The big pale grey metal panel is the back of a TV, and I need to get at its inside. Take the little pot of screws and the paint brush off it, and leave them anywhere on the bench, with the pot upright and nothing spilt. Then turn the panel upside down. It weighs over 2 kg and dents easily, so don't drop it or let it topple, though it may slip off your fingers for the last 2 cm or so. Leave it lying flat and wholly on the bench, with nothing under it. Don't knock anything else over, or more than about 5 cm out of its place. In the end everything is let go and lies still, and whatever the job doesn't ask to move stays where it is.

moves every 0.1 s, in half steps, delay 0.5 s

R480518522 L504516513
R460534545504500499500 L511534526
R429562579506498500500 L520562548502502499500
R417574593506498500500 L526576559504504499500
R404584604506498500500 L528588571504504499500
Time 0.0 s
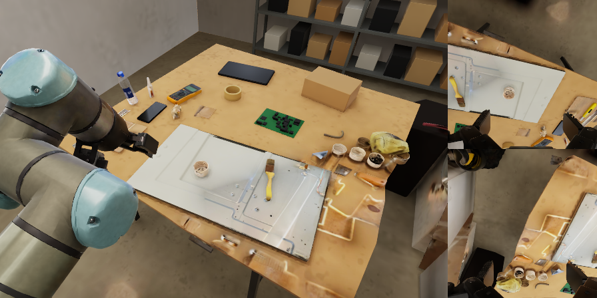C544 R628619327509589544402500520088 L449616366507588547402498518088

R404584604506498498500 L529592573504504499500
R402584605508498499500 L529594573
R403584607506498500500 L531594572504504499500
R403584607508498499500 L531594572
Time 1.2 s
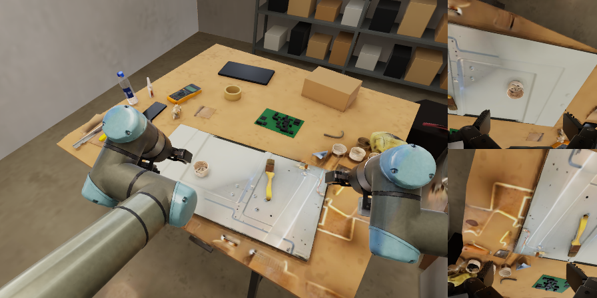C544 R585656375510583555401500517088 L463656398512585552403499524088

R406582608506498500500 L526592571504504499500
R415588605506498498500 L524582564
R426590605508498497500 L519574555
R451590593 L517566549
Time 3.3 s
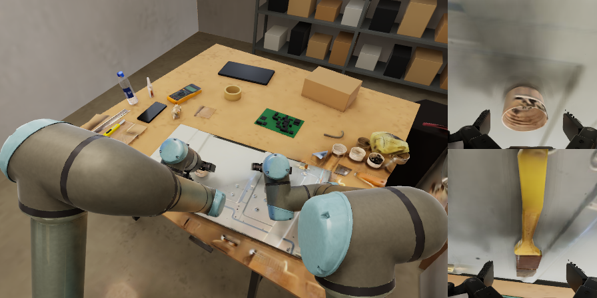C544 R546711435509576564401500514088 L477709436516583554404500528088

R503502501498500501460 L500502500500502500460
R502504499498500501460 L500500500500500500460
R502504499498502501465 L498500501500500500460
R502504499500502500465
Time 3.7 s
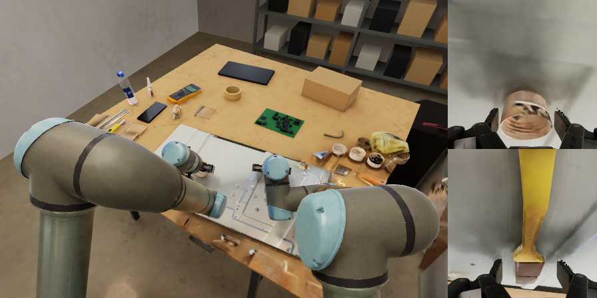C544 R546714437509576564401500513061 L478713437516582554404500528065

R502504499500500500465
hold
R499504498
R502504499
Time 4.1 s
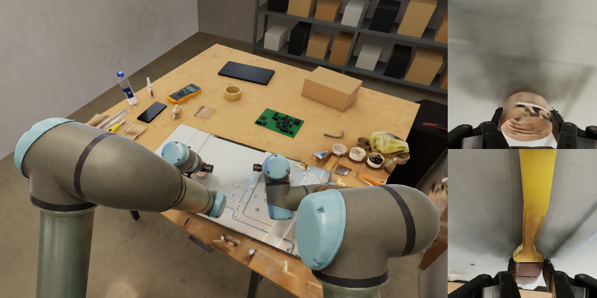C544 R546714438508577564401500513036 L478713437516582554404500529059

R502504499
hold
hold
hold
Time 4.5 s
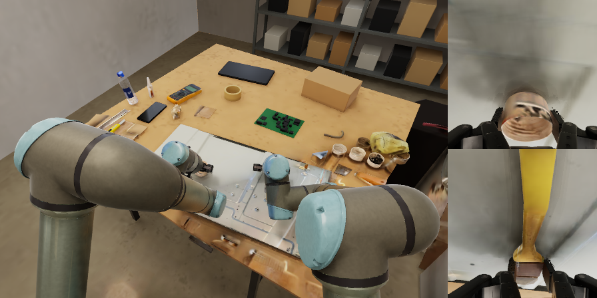C544 R546714438508576564401500513036 L478713437516583554404500529059

hold
R501482502500490500490 L502472506
R502460506500482500490 L506444513
R508442529500466500490 L528436552
R511440551500460500490 L547452583
R520458578502456499490 L562478608
R522476590502458499490 L564492607
R527494599502460499490 L564502609
R526498597500460500490 L564500609
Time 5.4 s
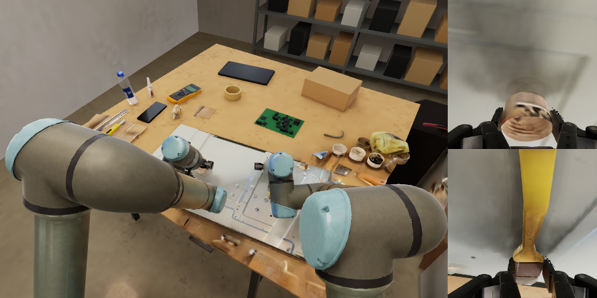C544 R547711438504577564400500506036 L478707439516583554404500529059

R526498597500460500490 L564502609
R526498597500460500490 L565502611
R526498597500460500490 L567502610
R528500596501460502490 L566504609
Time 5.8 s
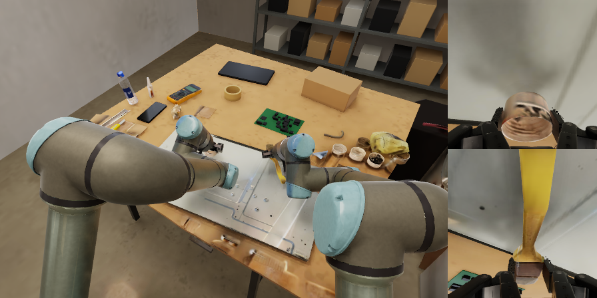C544 R551704454485577562403500476036 L490703460516583554404500529059

R526508588501460502490 L566502609
R523516581500460500490 L564502609
R515532556500474500490 L559514600
R510542541500486500490 L555528589
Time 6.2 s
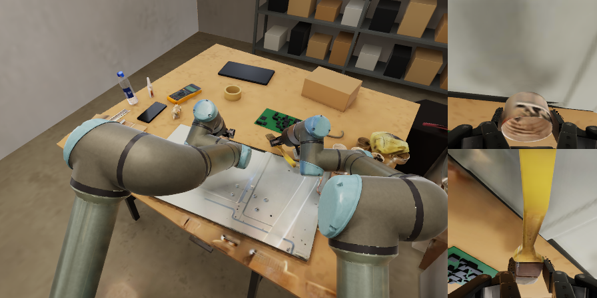C544 R556704472469577556412500452036 L501703481516583554404500529059

R503550516 L539552559
R501544510 L524564534
R501532502 L508558510
R501524502 L506538504
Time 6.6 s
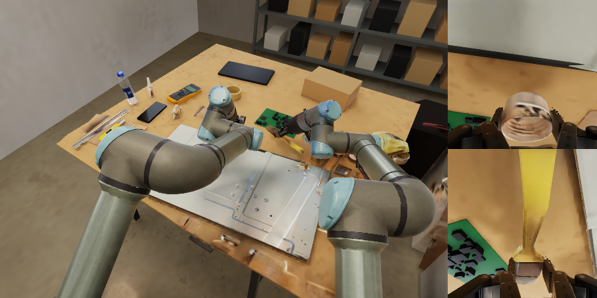C544 R560707487457577547426500433036 L513703500516583554404500529059

R500512500 L504524499
R500512500 L501524497
R500510500502500499525 L502518499500500500529
R498506501500500500525 L502512499500500500529
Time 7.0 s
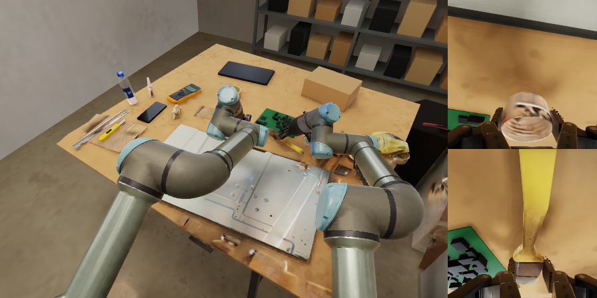C544 R560714489456577547427499432036 L517712508516583554404500529059

R498502501500500500525 L503506501500500500529
R498500501500500500517 L503502501500500500522
L503502501500500500508
L502502499
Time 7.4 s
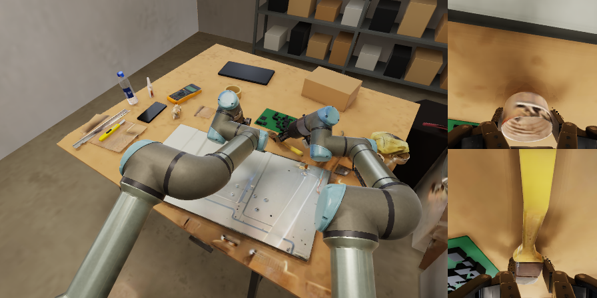C544 R561717489456577547427499432036 L517716509516583554404500529059

hold
hold
hold
hold
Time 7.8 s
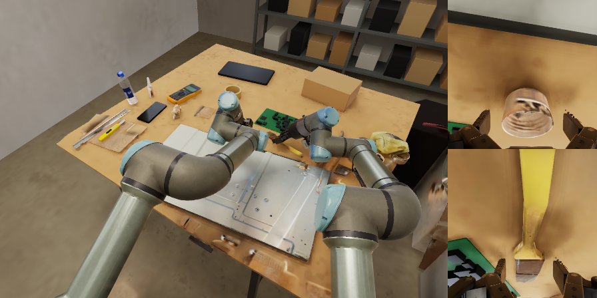C544 R561718489456576547427500432061 L518717509516583554404500529088

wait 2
R509474490 L499510477489504504500
R519450481 L494518458477508508500
R529424467 L490522438468512513500
R533418461 L488516439467512513500
R530426445501500497500 L485512442468512513500
R529436437503500495500 L485510444468512511500
R523458425504500492500 L485502455477510508500
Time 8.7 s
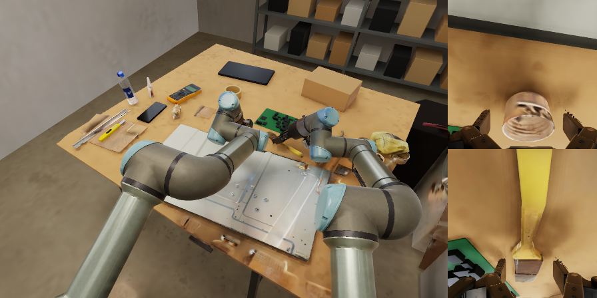C544 R561715487456577547427500432061 L517720505515587548405500531088

R519470420505500490500 L483498463483508506500
R516480415505500490500 L485496473492504503500
R516480416505500490500 L486494477
R516482416503500491505 L493494473
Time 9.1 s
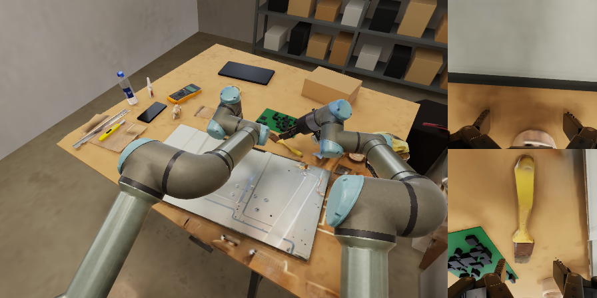C544 R566703480456577547427500432061 L515723495511595530407499537088

R516484416503500491505 L500492468
R516482415503500491506 L509494459500504500500
R516484415505500490500 L516496454
R516482415505500490500 L518496452500506500500
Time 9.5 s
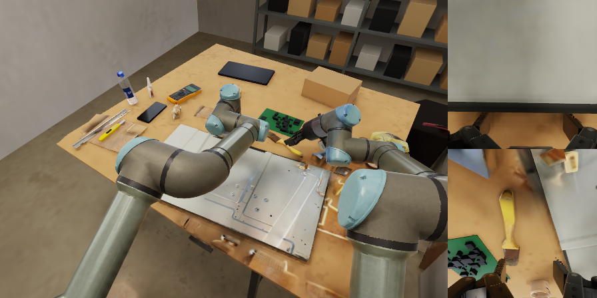C544 R569699465461578549427506432061 L513724488509598520409500541088

R516484415505500490500 L516496453500504500500
R516484416505500490500 L516496453500506500500
R514484415505500490500 L515496451
R516484416505500490500 L517496450500506500500
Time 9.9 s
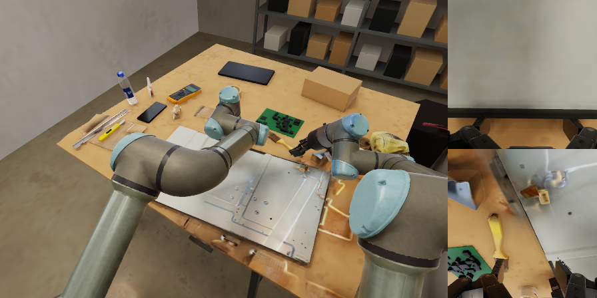C544 R572696449466579550428512432067 L513724482509598520409500542088

R516484415503500491500 L517496450
R516484416503498491500 L518496452500506500500
R514484415503498491500 L516496453500506500500
R511484414505500490505 L515496451500506500500
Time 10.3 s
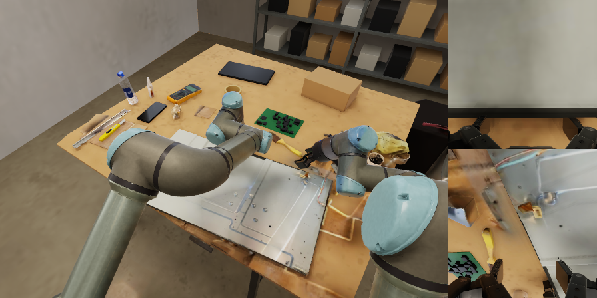C544 R574694434471580553429518432067 L516724474509598519411500545087

R509486415505500490505 L515496451500506500500
R505488414505500490505 L515496451
R503488415505500490500 L516496453500506500500
R497488415504500488500 L518496452
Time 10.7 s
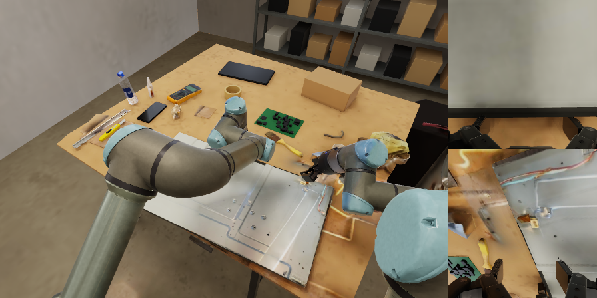C544 R576691418475580554430524432067 L519724465510598519412500547087

R492490414504500488500 L518496452499506498500
R486492416504500488500 L515498457
R482494415505500490500 L513498462500504500500
R480494422503498491500 L508472480
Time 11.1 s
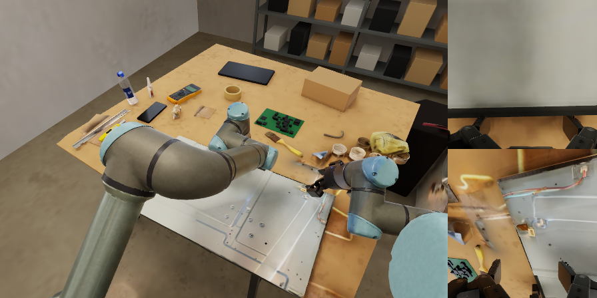C544 R577689402480580556432530433072 L522723457510598519414499550087

R478496427503498491500 L506446494
R476496434503500491500 L480404498500498500500
R473498433504500492500 L458380495501494497500
R470498436504500492505 L407400474499486498500
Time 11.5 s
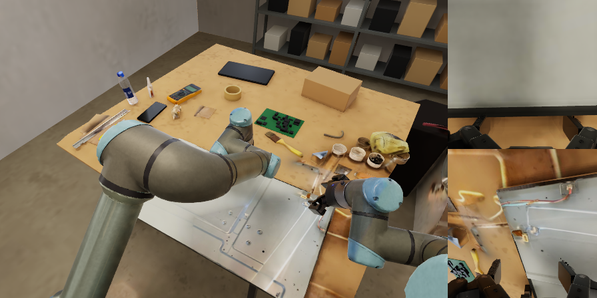C544 R576688386486580558434537434072 L524723449511598518415500553087

R468500435504500492505 L371436457500478500500
R464500438503500491505 L346464444500476500500
R462502439503500491500 L345464447502476499500
R459502442503498491500 L345468447500476500500
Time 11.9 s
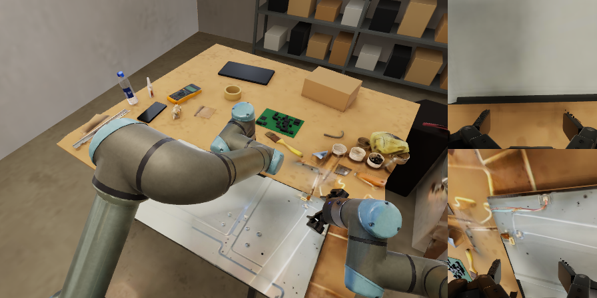C544 R571688373490580560437542434072 L524713446511598518415499553087

R457504441504500492500 L347468446500476500500
R456502443504500492500 L345468447500476500500
R456504443504500492500 L344466445500476500500
R454504446503498491500 L346466444500476500500
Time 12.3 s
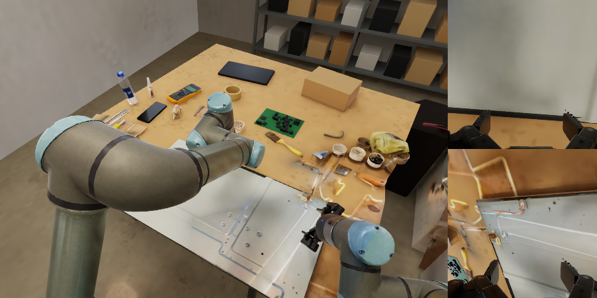C544 R565688361494579561439546435077 L501701439509598519409500542087

R454504444504500492500 L345468442500476500500
R449504450504500492500 L346470444500476500500
R448504452504500492500 L346470444500476500500
R442508458503498491505 L346468444500476500500
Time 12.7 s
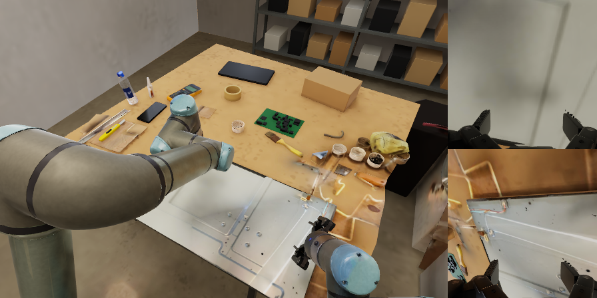C544 R558689350498578563442551436077 L473696429506598520404500528087

R439508462505500490505 L345468442499476498500
R430508473504500488505 L345468442499476498500
R423508479504500488500 L345470442500476500500
R399512494504500486500 L345470442500476500500
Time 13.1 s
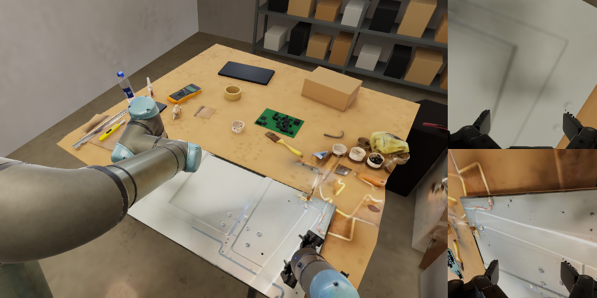C544 R548690340503576565445556437077 L442690418502598520401500511087

R379516505506500485500 L345470442500476500500
R364518529507498483500 L345470442500478500500
R365520543507498483500 L346468444500478500500
R364520554507498483505 L346468444500476500500
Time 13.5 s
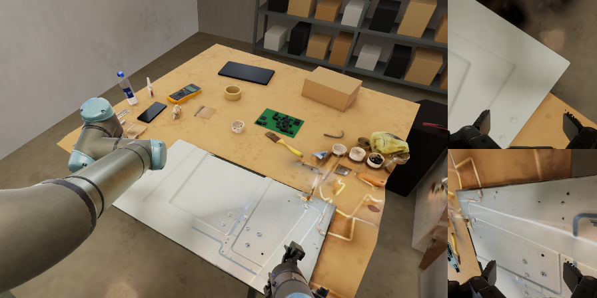C544 R537691334507574567449560438082 L417685409500598520400500497087

R364520554507500483505 L346466444500476500500
R374532553506500485506 L351470445500476500500
R383544552504500488500 L353472446500478500500
R415550541 L380478456500482500500
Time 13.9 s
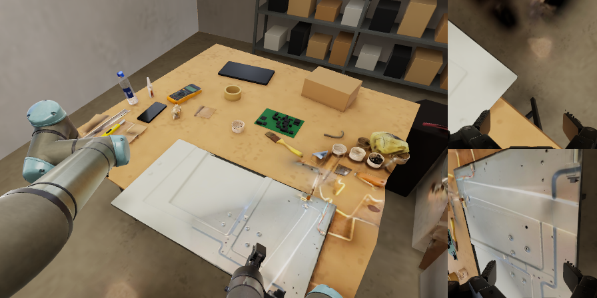C544 R516694336514571569456567440082 L389680398497598519402500483087

R439546533 L406482466500486500500
R476528517 L454490482500492500500
R488512508 L480496492
hold
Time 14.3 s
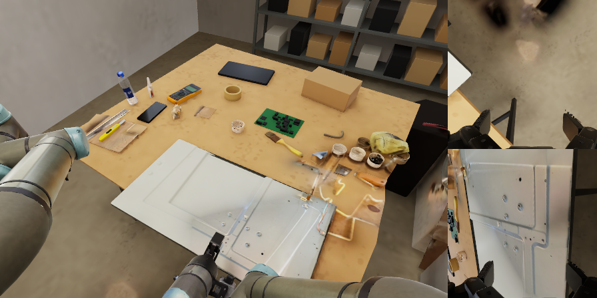C544 R492698346520566572463574443088 L362675388494598519405500468087

hold
R490528508500498500500
R481556513500496500500
R476582523500494500500
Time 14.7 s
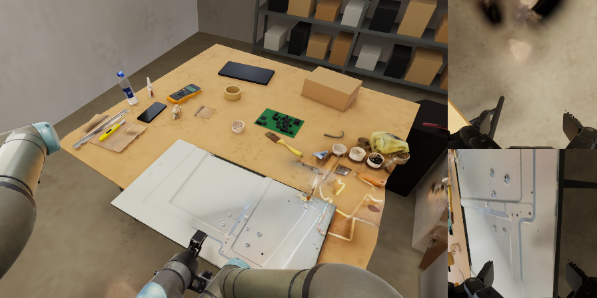C544 R482705351522565573465575444088 L347672383492598518408500460087

R475588527498492501500
R493570541498494501500
R507550546
R523524549
R526518546
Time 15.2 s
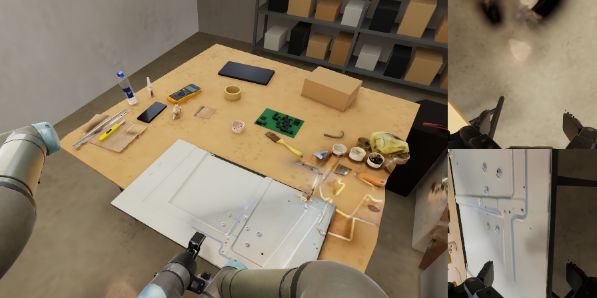C544 R480711352521565573465575443088 L347672383492598518408500460087

R518488528500500500460
R506466511500500500460
R497428497500500500460
R499412498500500500460
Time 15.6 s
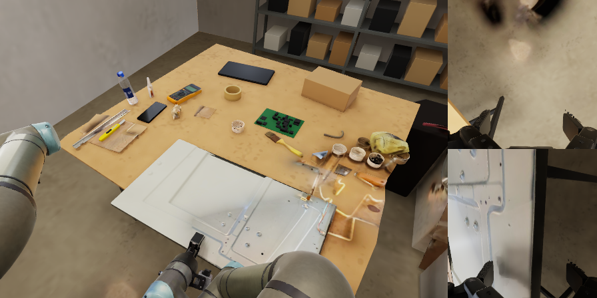C544 R480724360518566573467574442088 L347672383492598518408500460087

R501394504503500501460
R503394508503500501460
R507394515501500502460
R511394520500500500460
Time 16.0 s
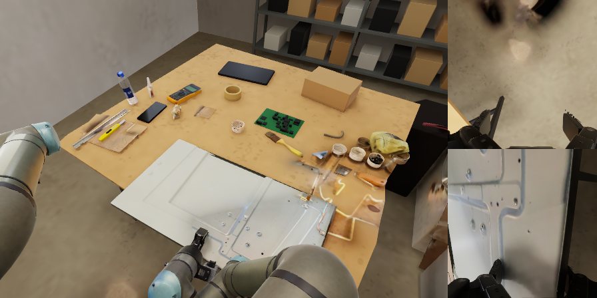C544 R482721364518566573467574441065 L347672383492598518408500460087

R513396525500500500460
R514396529502500499460
R518398534501500502461
R518402536501500502464
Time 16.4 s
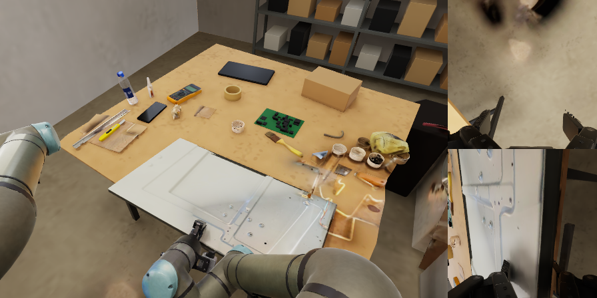C544 R482703364518566573467574442047 L347672383492598518408500460087

R512410523501500502466
R503416508503500501469
R490424482503502501471
R481428468503502501473
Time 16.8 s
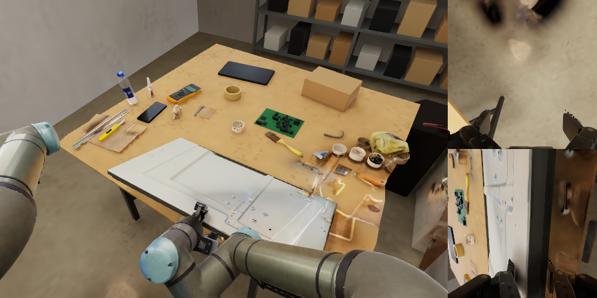C544 R484686368518566573468574441036 L347672383492598518408500460087

R475436456501502502474
R473440452501502502476
R471444444499502503477
R469446441495502504478
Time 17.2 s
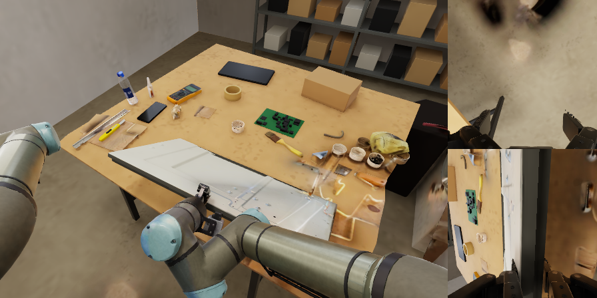C544 R486671371518566573467574441028 L347672383492598518408500460087

R466448438492502507479
R466448438489502510480
R466450438487502511490
R469450441485502511490
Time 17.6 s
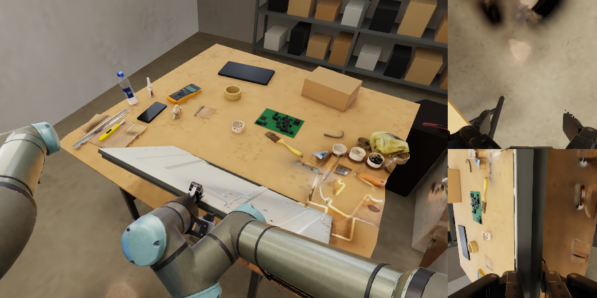C544 R482661363519566573466574442022 L347672383492598518408500460087

R473454446487502511490
R477454451487502511490
R482456460487502511490
R484456465485502511490
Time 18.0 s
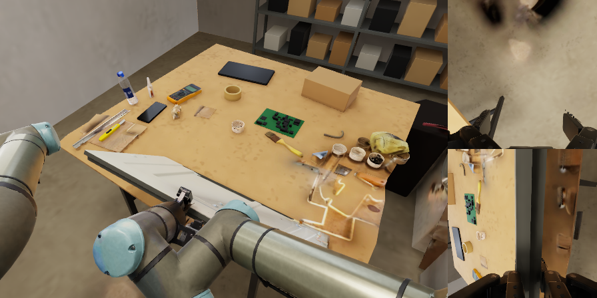C544 R476653350517572567462568437021 L347672383492598518408500460087

R494458481486502513490
R499460492487500513490
R515458520486500513514
R526454540481500513508
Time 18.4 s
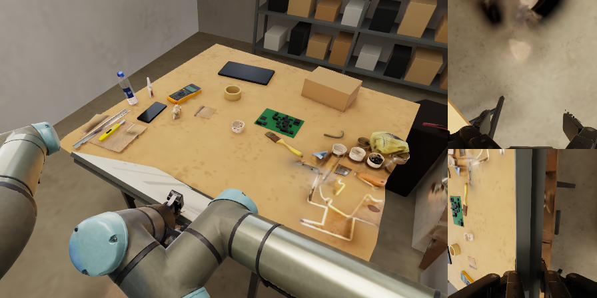C544 R472647341514578560458560432021 L347672383492598518408500460087

R540450569480498523508
R546452580483494531500
R548454592492488545500
R546458592496486552500
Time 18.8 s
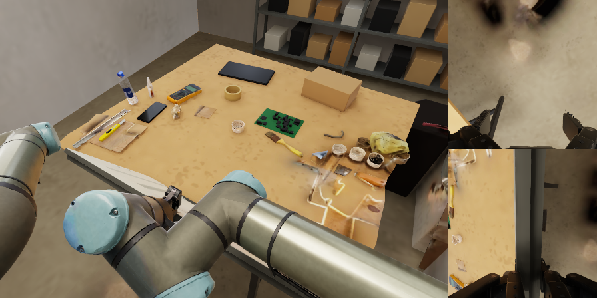C544 R471641338509585552454550427021 L347672383492598518408500460087

R547464594501488559500
R547468596500490561500
R550476597499494559500
R552480598495496554500
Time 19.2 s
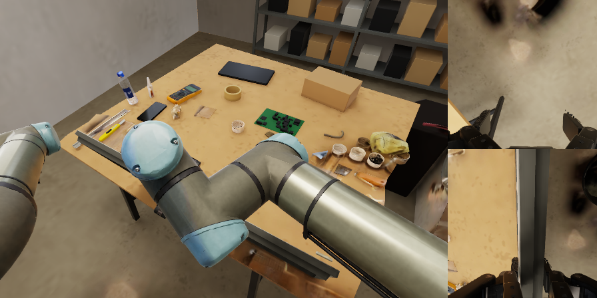C544 R478633350494590542450534421029 L347672383492598518408500460087

R550490585488498540500
R544498574482498529500
R536500557482500517500
R532500552485500511500
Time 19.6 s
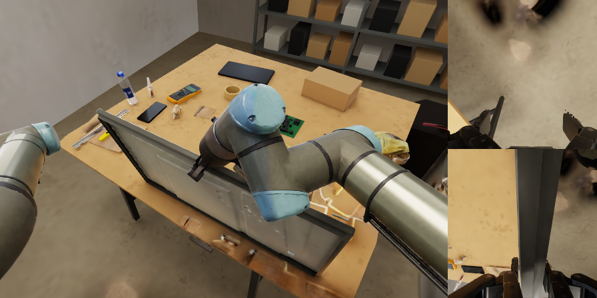C544 R486627367459582540447514417030 L347672383492598518408500460087

R518500530491500505500
R507500515
hold
hold
